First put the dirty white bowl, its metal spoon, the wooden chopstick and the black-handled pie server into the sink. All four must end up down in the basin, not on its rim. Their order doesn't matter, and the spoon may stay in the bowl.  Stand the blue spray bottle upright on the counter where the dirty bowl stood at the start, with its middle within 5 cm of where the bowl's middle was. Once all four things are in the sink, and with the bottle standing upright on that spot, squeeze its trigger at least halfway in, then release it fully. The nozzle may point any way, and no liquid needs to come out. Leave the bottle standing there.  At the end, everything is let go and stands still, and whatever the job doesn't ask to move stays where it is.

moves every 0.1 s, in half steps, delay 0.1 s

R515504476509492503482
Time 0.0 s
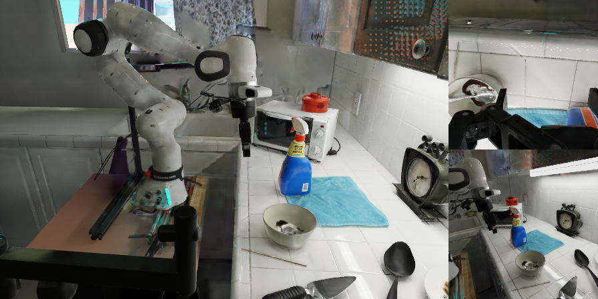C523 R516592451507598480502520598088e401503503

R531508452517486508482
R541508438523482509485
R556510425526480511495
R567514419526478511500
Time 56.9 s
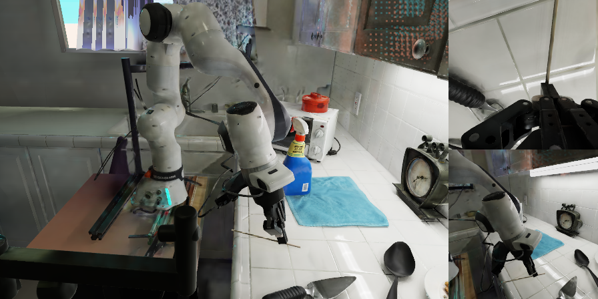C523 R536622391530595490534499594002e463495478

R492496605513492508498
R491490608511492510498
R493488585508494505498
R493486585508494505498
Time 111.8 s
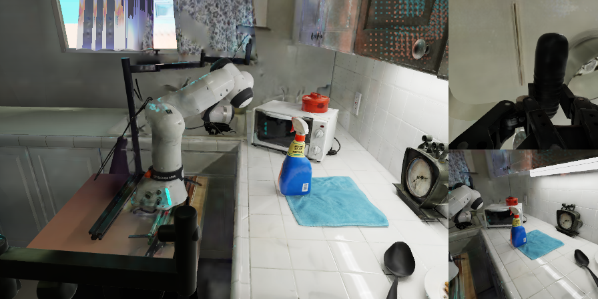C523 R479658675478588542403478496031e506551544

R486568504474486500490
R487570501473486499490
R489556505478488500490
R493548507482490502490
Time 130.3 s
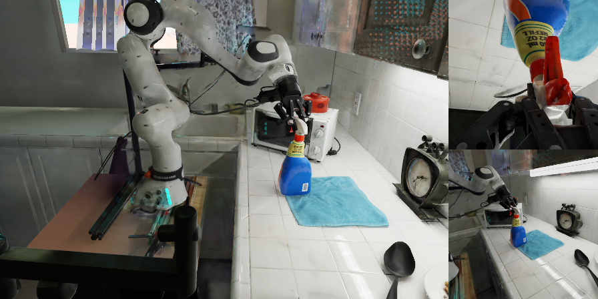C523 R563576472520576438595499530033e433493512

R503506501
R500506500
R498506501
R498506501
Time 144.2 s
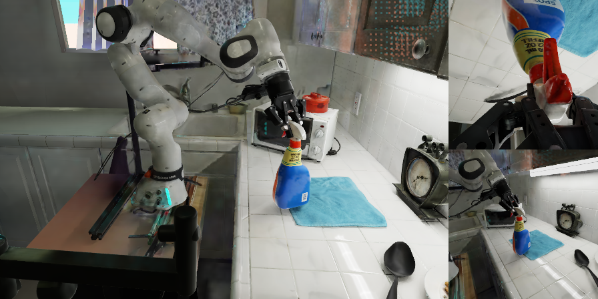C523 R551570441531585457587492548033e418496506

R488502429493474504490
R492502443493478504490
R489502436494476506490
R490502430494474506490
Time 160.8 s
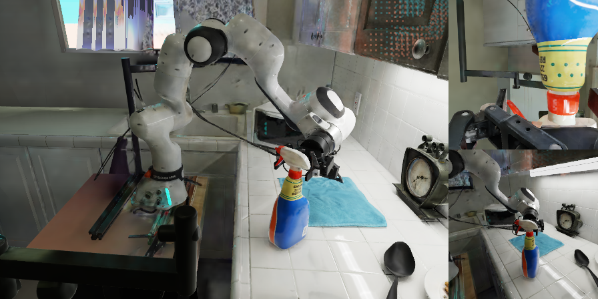C523 R539584409433521428573502432088e487507475

R528470554
R524474549
R519478540498506501500
R517480534498506501500
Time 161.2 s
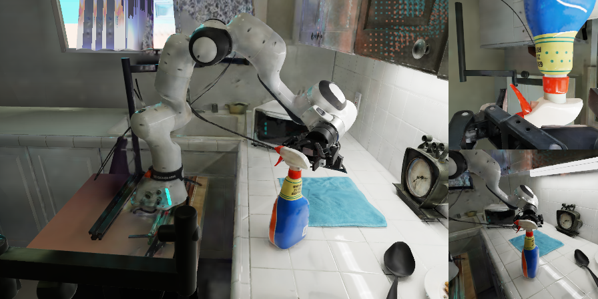C523 R546581417435521427575500434088e489507478

R515484531500506500500
R511484528500506500500
R507484526500506500500
R504484524501506502500
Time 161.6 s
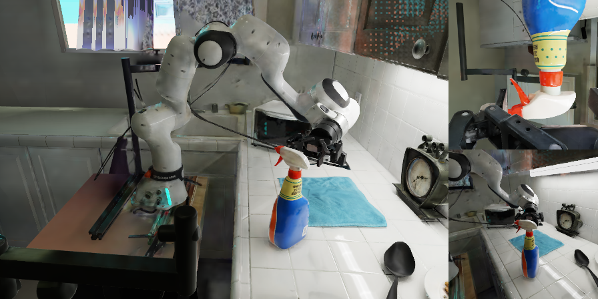C523 R549580420435521427575500434088e492509478

R502484522501506502500
R502484522501506502500
R501484521501506502500
R498486518
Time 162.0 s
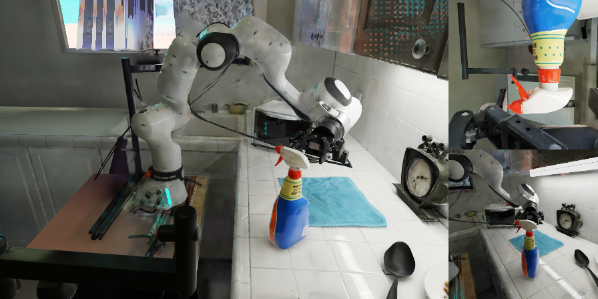C523 R551579422435521427574500433088e493510479

R494488513
R490488511
R489488509
R489486509
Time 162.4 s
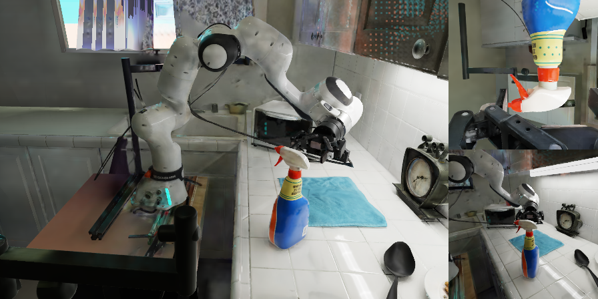C523 R552579423435521427574500433088e494510479

R489486509
R491490508
R493494504
R494496502
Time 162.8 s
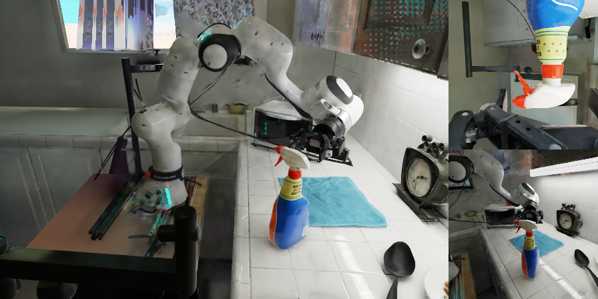C523 R551578424433521429573501432088e494511479

R496498498
R496498498
hold
hold
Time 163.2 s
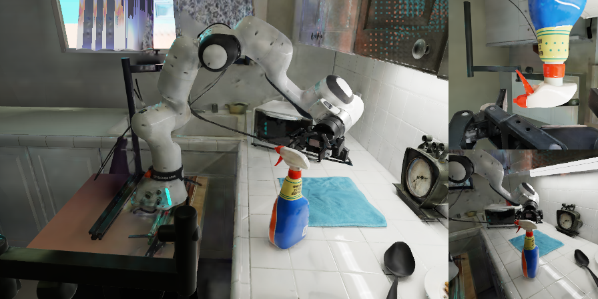C523 R551578424433521429573501431088e494510479

hold
hold
hold
hold
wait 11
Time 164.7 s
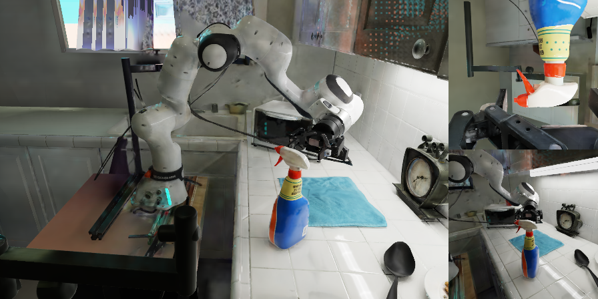C523 R551577424433521429573501431088e494510479

done
